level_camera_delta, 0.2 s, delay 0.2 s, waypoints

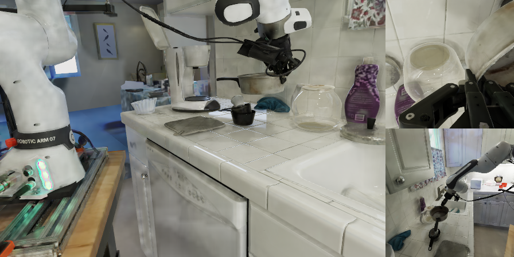R 276 93 828, 30 82 49, -58 -25 78, 7. Camera 274, -1 28 96, 100 5 0

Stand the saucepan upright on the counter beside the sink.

R510550430501495502493
